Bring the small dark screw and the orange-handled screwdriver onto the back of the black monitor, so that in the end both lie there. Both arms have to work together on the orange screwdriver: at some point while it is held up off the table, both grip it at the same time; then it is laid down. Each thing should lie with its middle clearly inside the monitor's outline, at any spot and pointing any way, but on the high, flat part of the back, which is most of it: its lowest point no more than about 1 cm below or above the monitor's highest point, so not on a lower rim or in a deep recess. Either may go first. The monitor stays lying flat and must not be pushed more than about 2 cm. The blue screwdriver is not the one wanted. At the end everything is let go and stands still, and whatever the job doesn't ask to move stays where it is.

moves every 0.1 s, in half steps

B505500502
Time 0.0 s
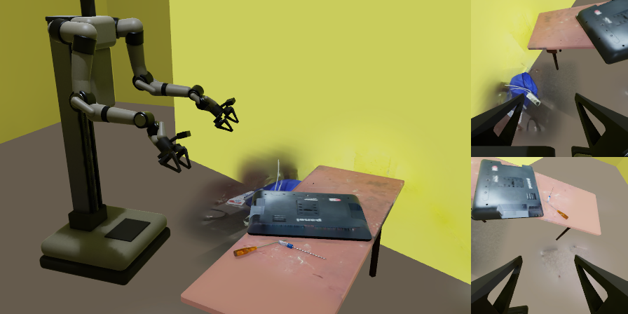C520 R452656643564568464470480407089e346601690 L500653779575565490469521407089e384600804

R508492504 L497506497 B510500501
R508492504 L495506497 B515500500
R504496501 L497502499 B518500500
B519500500
L497504499 B519500500
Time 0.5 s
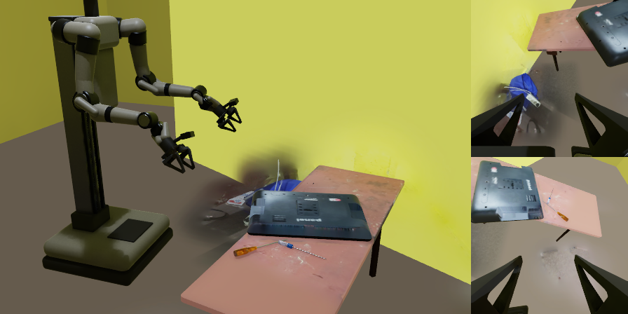C520 R456656641564568464470480407089e350601689 L504653778575565490469521407089e389600802

B519500500
B519500500
B519500500
B519500500
B519500501
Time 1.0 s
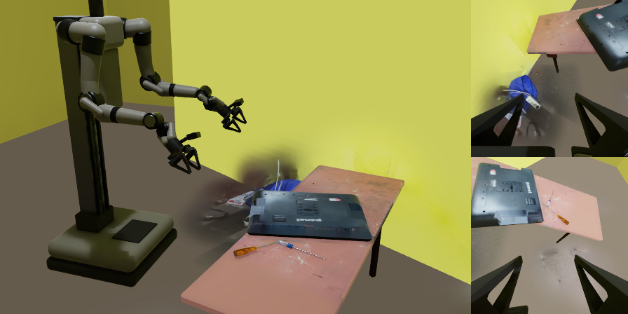C520 R462656639564568464470480407089e356601687 L510653776575565490469521407089e395600801

B519500500
B519500500
B519500500
B519500500
B519500500
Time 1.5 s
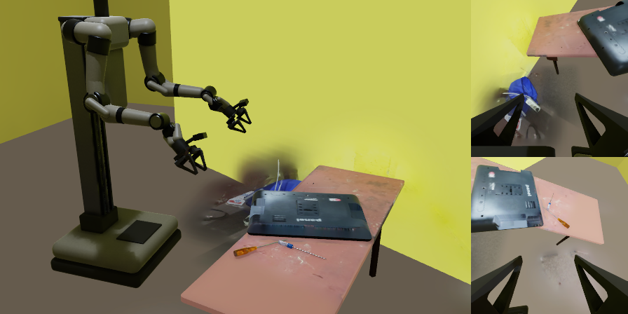C520 R468656638564568464470480407089e362601685 L516653774575565490469521407089e401600799

B519500500
B520500500
B520500500
B520500500
B519500500
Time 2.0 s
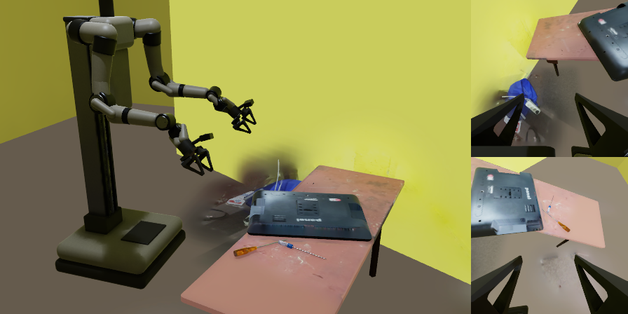C520 R474656636564568464470480407089e368601683 L521653772575565490469521407089e406600797

B519500500
B519500501
B519500500
B519500500
B519500500
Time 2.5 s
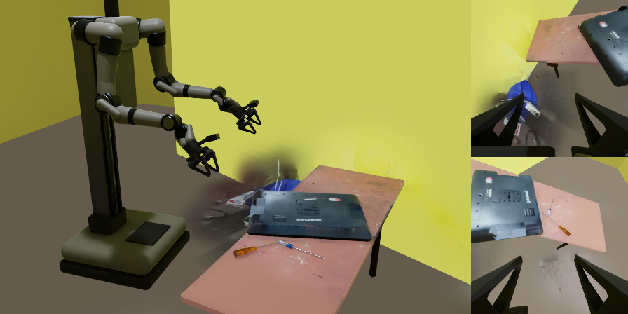C520 R480656634564568464470480407089e374601681 L528653770575565490469521407089e413600795

B519500500
B519500500
B519500500
B519500500
B519500500
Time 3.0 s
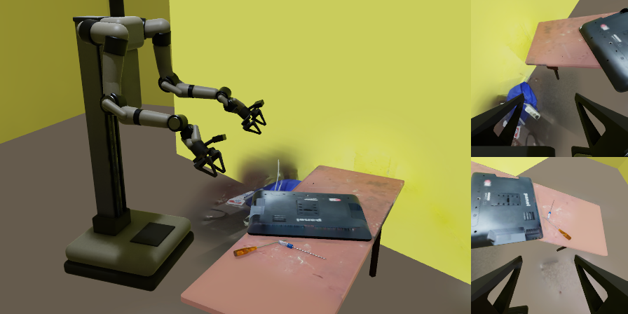C520 R486656632564568464470480407089e380601679 L534653768575565490469521407089e419600793

B520500500
B520500500
B520500500
B519500500
B519500500
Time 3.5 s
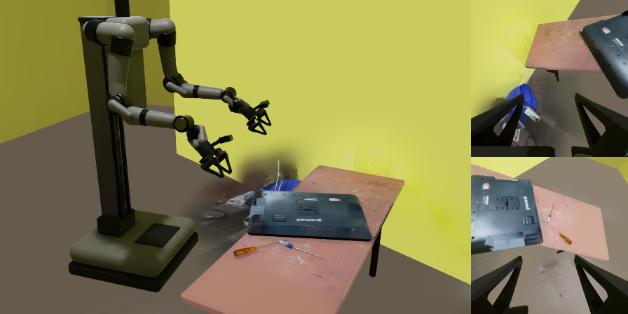C520 R492656630564568464470480407089e386601677 L540653766575565490469521407089e424600791

B519500500
B519500500
B519500500
B519500500
B519500500
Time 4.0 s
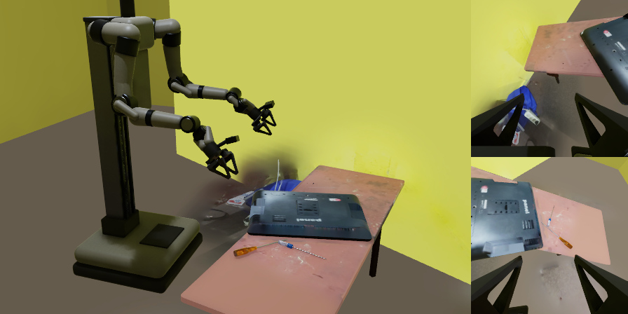C520 R498656628564568464470480407089e392601675 L546653764575565490469521407089e431600789

B519500500
B519500500
B520500500
B520500500
B520500500
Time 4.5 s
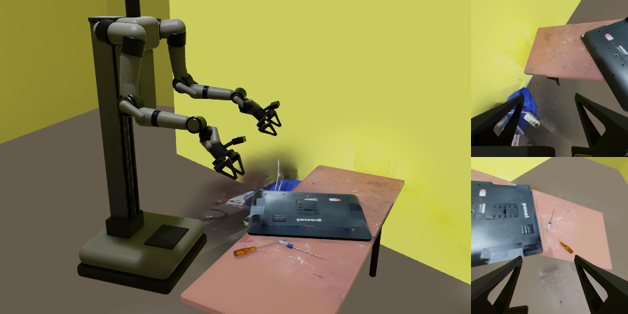C520 R505656626564568464470480407089e398601673 L552653762575565490469521407089e437600787

B519500500
B519500500
B519500500
B519500500
B519500500
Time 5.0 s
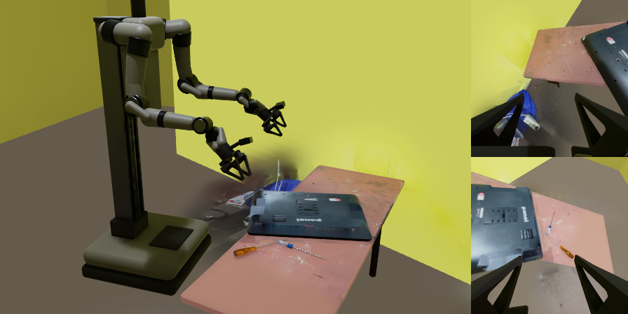C520 R511656624564568464470480407089e404601671 L558653760575565490469521407089e443600785

B519500500
B519500500
B519500500
B519500500
B519500500
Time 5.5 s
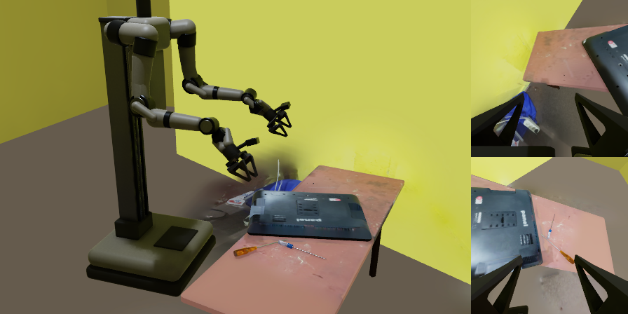C520 R517656622564568464470480407089e410601669 L564653758575565490469521407089e449600783

B519500500
B519500500
B520500500
B520500500
B520500500
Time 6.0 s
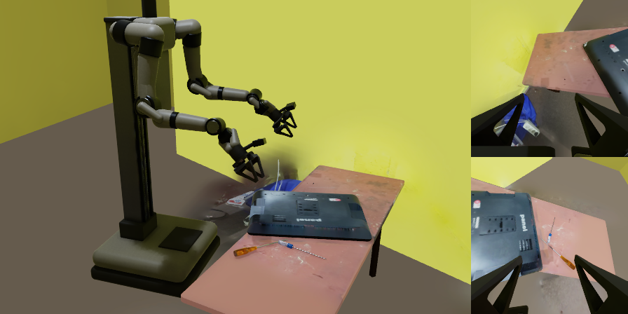C520 R522656620564568464470480407089e416601667 L570653757575565490469521407089e454600781

B519500500
B519500500
B519500500
B519500500
B519500500
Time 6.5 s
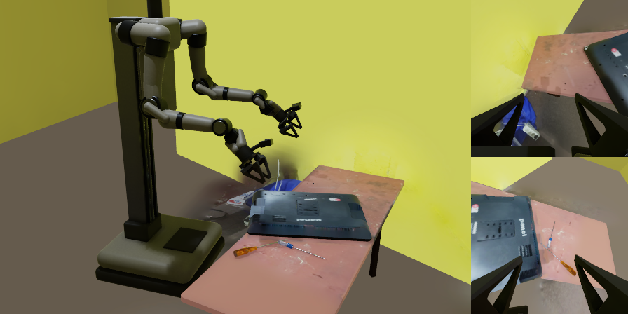C520 R529656618564568464470480407089e422601665 L576653754575565490469521407089e461600779

B519500500
B519500500
B519500500
B519500500
B519500501
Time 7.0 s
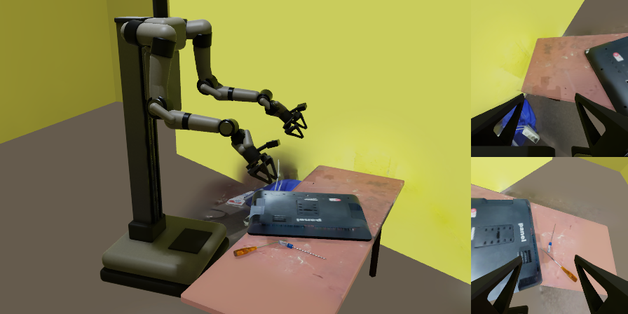C520 R535656616564568464470480407089e428601663 L582653752575565490469521407089e467600777

B519500501
B519500500
B520500500
B520500500
B520500500
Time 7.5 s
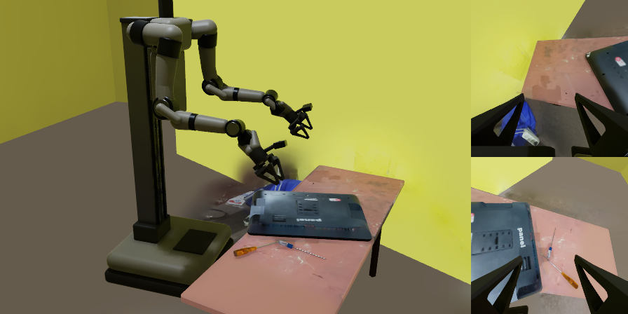C520 R540656614564568464470480407089e434601662 L588653751575565490469521407089e472600775

B519500500
B519500500
B519500500
B519500500
B519500500
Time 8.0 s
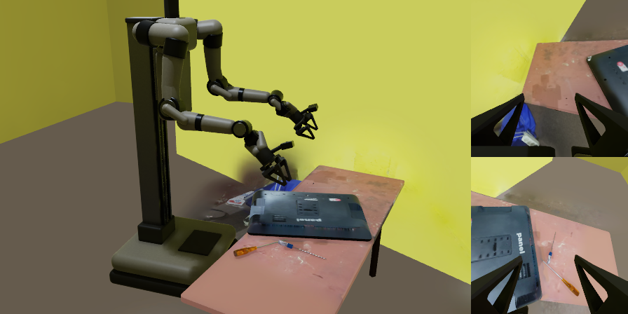C520 R547656612564568464470480407089e440601659 L594653749575565490469521407089e479600773

B519500500
B519500500
B519500500
B519500500
B519500500
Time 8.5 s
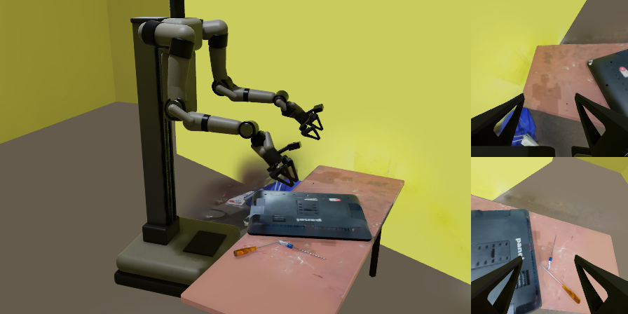C520 R552656610564568464470480407089e446601658 L600653747575565490469521407089e484600771

B519500500
B519500500
B520500500
B520500500
B520500500
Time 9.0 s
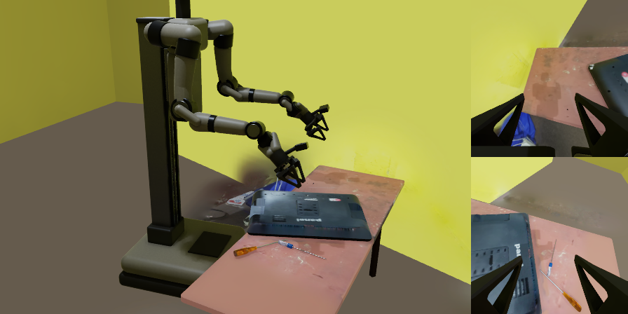C520 R559656608564568464470480407089e452601656 L606653745575565490469521407089e491600769

B519500500
B519500500
B519500500
B519500500
B519500500
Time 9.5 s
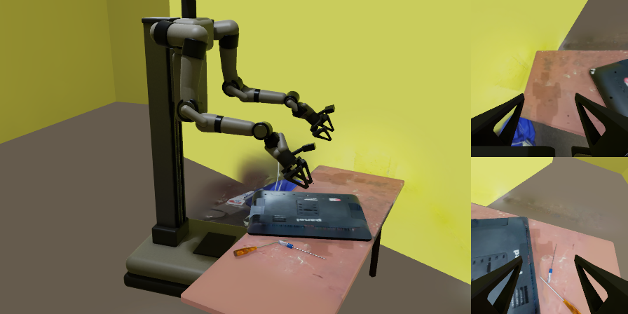C520 R565656606564568464470480407089e458601654 L612653743575565490469521407089e497600767

B519500500
B519500500
B519500500
B519500500
B519500500
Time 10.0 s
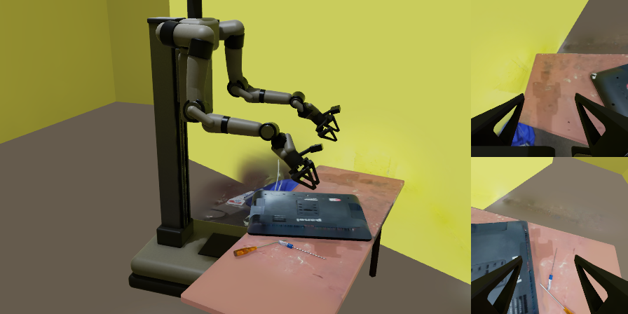C520 R571656604564568464470480407089e464601652 L618653741575565490469521407089e503600765

B519500500
B519500500
B520500500
B520500500
B520500500
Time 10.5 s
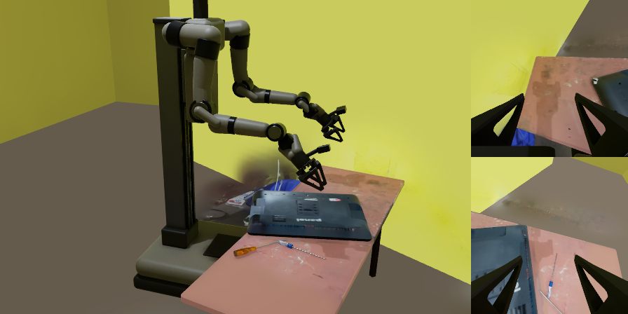C520 R577656602564568464470480407089e470601650 L624653739575565490469521407089e509600763

B519500500
B519500500
B519500500
B519500500
B519500500
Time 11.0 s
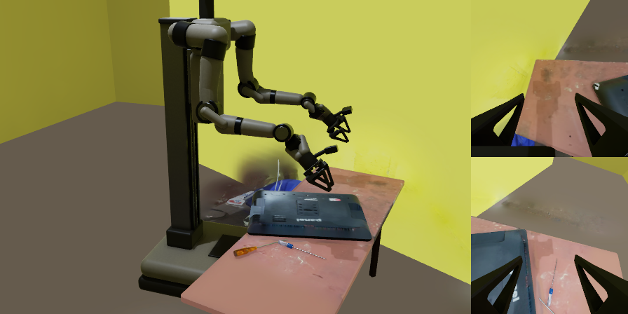C520 R583656600564568464470480407089e476601648 L630653737575565490469521407089e515600762

B519500500
B519500500
B519500500
B519500500
B515500500
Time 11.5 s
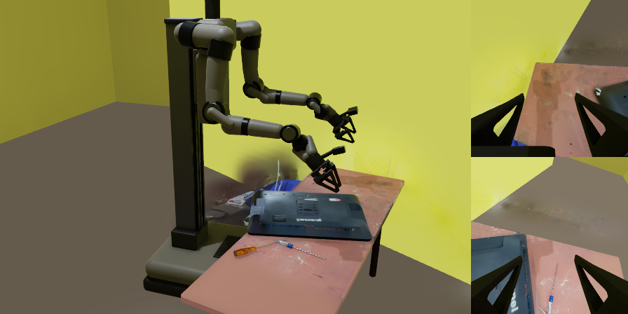C520 R589656599564568464470480407089e482601646 L636653735575565490469521407089e520600760

B510500500
hold
hold
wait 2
R500514500e500514500 L500514500e500514500
R500528500e500528500 L500528500e500528500
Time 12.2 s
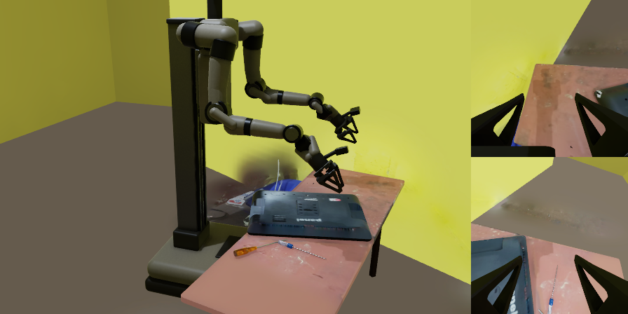C520 R590656598564568464470480407089e484601645 L638653734575565490469521407089e522600759

R500542500e500542500 L500540500e500542500
R498550501e498550501 L500550500e500550500
R498552501e498552501 L500552500e500552500
R498554501e500552500 L500552500e500552500
R498554501e500552500 L500552500e500552500
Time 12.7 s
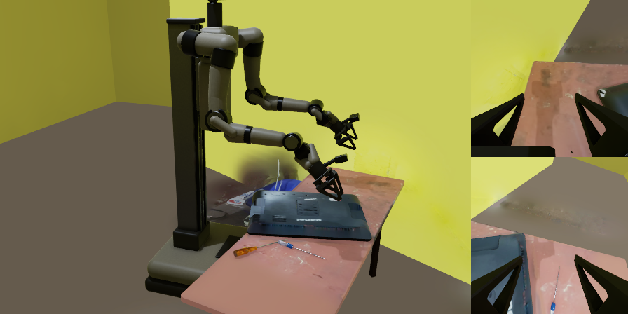C520 R591664598565568464470480407089e484609645 L638662734575565490469521407089e522609759

R498554501e500552500 L500552500e500552500
R498554501e500552500 L500552500e500552500
R498554501e500552500 L500552500e500552500
R498554501e501552502 L500552500e500552500
R498554501e501552502 L500552500e500552500
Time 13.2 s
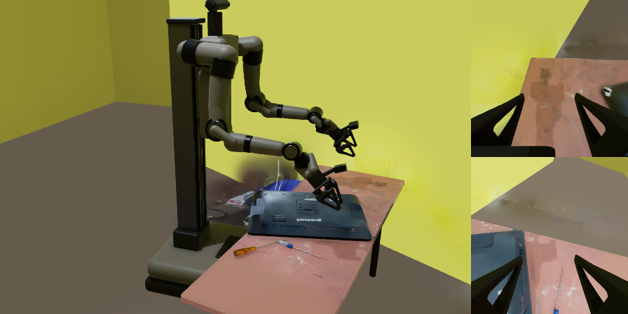C520 R591673598565568464470480407089e484618645 L638670734575565490469521407089e522617759

R499554503e500552500 L500550500e500552500
R499554503e500552500 L500550500e500552500
R500554500e500552500 L500552500e500552500
R500554500e500552500 L500552500e500552500
R498542501e498540501 L500540500e500540500
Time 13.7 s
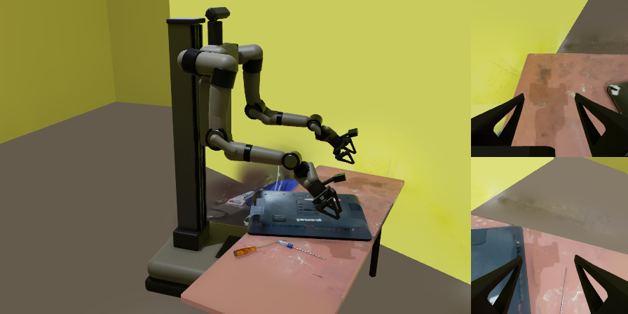C520 R591682598565568464470480407089e484626645 L638679734575565490469521407089e522626759

R498528501e498528501 L500528500e500528500
R498518501e498520501 L499518498e500518500
R500516500e498518501 L499516498e500518500
R501516502e500520500 L501516497e500520500
R501518502e498522501 L501514497e501520502
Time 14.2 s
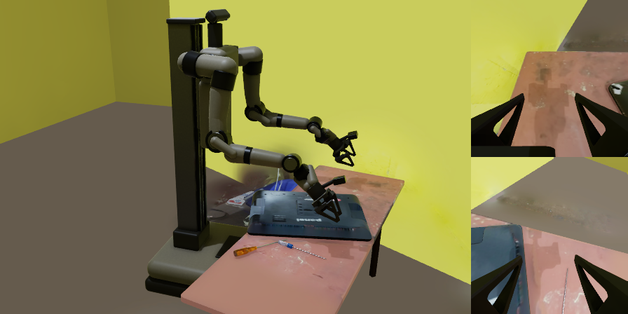C520 R591684598565568464470479407089e484628645 L638682734575566490469521407089e522628759

R498522501e497522499 L500516500e501520502
R499520503e498518501 L501516502e500518500
R499516503e497518499 L500516500e500518500
R501516502e497518499 L499514498e501518502
R501518502e497522499 L499514498e501520502
